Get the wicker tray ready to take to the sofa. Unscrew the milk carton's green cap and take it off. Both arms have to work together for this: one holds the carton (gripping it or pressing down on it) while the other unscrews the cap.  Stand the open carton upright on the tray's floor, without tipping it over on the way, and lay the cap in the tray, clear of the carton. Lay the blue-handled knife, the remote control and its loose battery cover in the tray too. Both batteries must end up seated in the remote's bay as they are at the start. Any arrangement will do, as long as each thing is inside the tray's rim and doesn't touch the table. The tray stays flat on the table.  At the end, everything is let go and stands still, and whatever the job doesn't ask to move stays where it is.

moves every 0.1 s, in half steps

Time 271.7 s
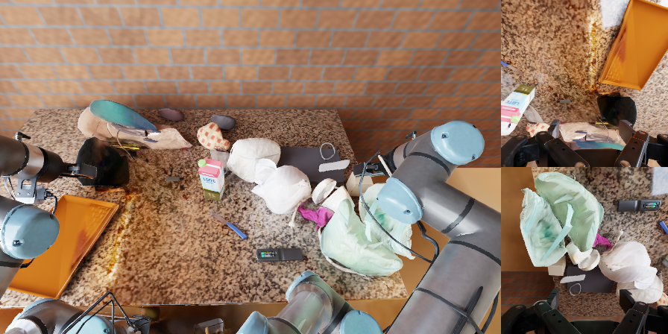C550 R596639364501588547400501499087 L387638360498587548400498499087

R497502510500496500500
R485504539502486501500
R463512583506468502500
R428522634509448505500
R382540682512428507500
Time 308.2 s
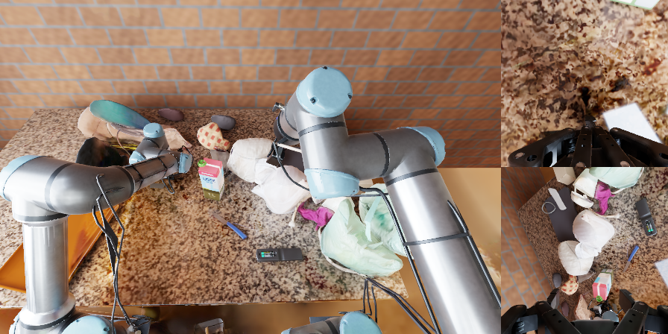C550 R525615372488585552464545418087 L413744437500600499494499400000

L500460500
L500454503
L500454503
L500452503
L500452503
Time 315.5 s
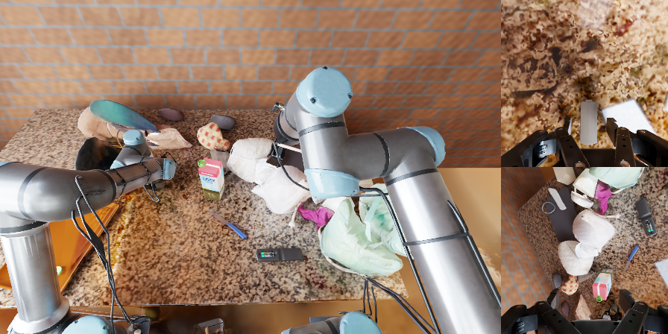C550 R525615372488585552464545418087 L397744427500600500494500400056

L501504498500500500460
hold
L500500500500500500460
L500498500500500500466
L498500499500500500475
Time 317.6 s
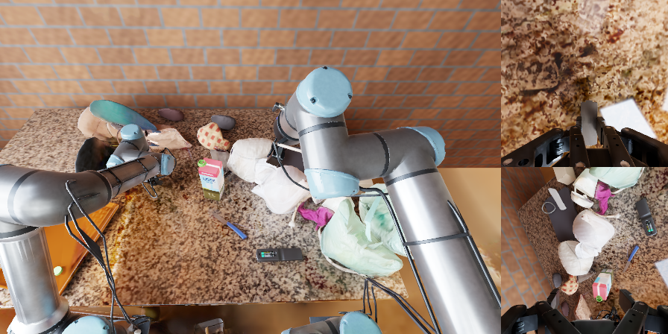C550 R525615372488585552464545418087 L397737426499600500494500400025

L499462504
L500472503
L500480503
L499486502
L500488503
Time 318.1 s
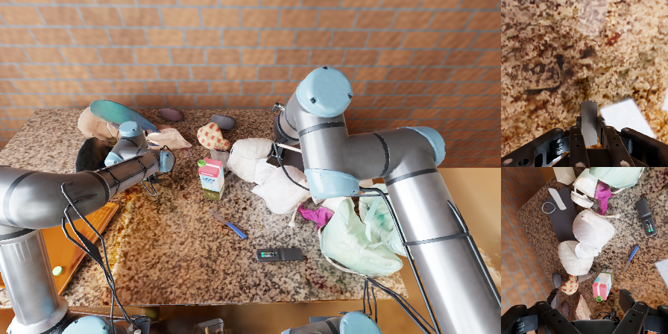C550 R525615372488585552464545418087 L397733426499600500494500400025

L500490503
L500492503
L499494502
hold
hold
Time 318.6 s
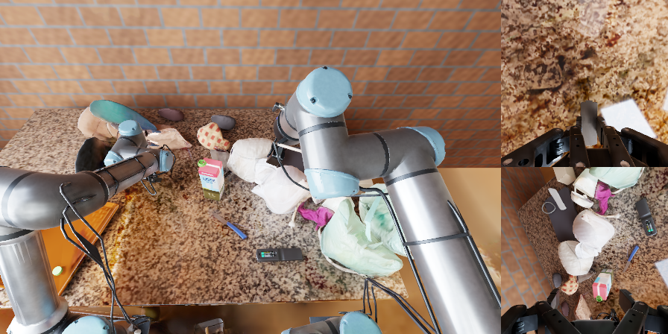C550 R525615372488585552464545418087 L397732427500600500494500400025

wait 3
L481502495500494500490
L428502482500476500490
L354502456500448500490
L269500418500418500490
L297500425500428500490
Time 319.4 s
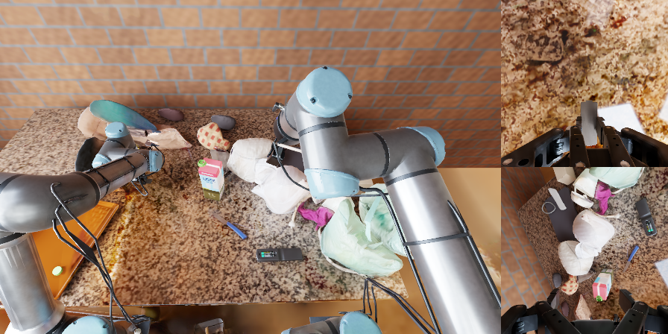C550 R525615372488585552464545418087 L386732424500600500507500400025

L247500388500408500490
L310500409500430500490
L264500366500408500490
L322500390500428500490
L279502341498406499490
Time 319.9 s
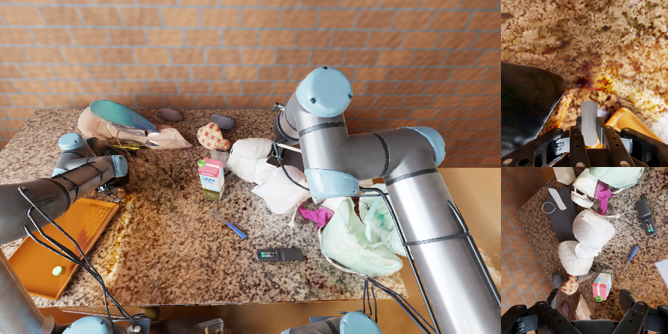C550 R525615372488585552464545418087 L349732407499600500552500414025

L332502373498426499490
L303502327500408500490
L353502364500430500490
L334502326500414500490
L335504305500408500490
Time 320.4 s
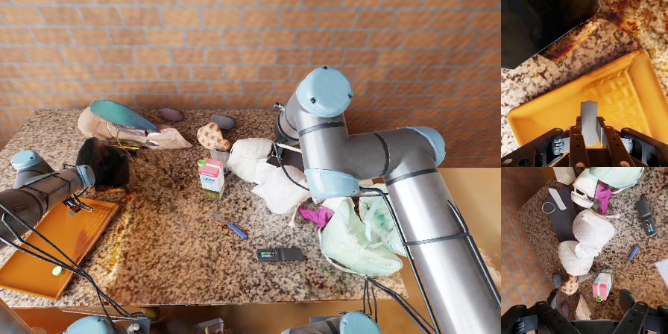C550 R525615372488585552464545418087 L322732384500600500582500443025

L371504340500426500490
L385504341500428500490
L417502376500446500490
L444502413500462500490
L466502443500476500490
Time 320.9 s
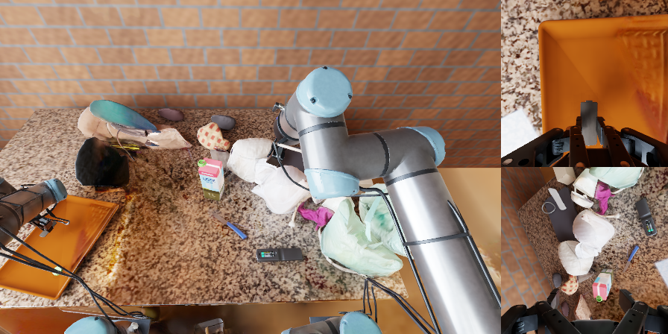C550 R525615372488585552464545418087 L306732364500600500596500473025

L483502469500486500490
L492502484500494500490
L498500493
hold
hold
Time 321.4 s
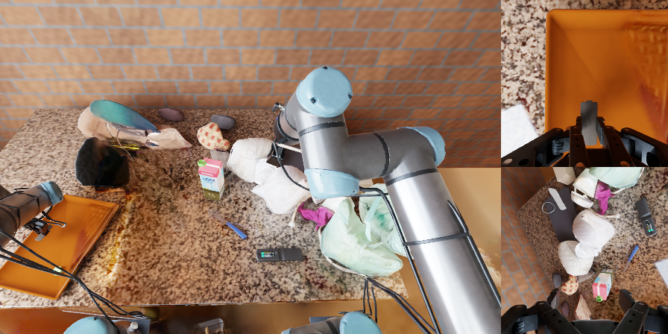C550 R525615372488585552464545418087 L304732360500600500598500478025

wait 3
L500510500
L500518500
L500528500
L500536500
L500538500
L500540500
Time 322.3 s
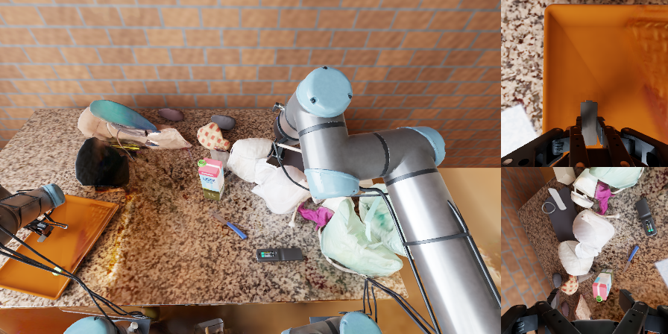C550 R525615372488585552464545418087 L304735360500600500598500478025

L500540500
L500540500
L500534500
L500528500
L500520500
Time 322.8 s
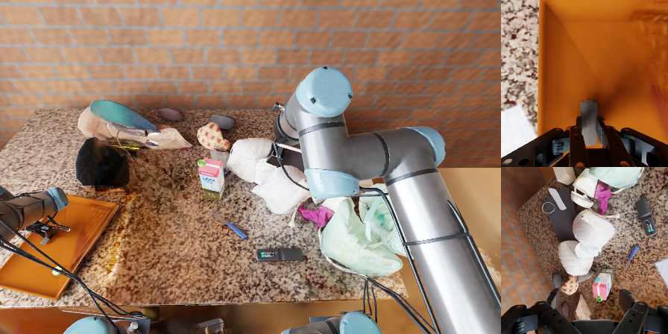C550 R525615372488585552464545418087 L304740360500600500598500478025

L500516500
L501512498498500499515
L501508498498500499515
L501506498500500500515
L500504500500500500515
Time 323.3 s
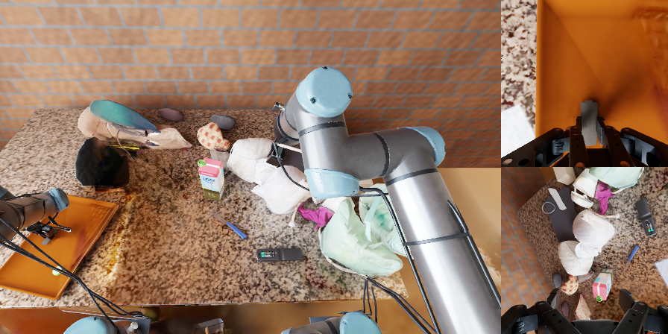C550 R525615372488585552464545418087 L304742360500600500598500478025

L500504500500500500515
hold
hold
hold
hold
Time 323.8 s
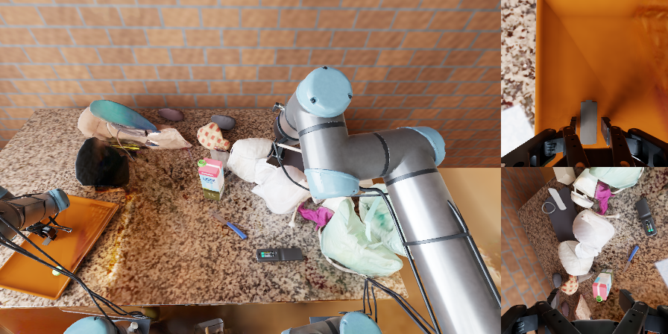C550 R525615372488585552464545418087 L304742360500600500598500478040

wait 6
L500488500
L500478500
L500468500
L499460502
L499460502500500500540
L499460502500500500540
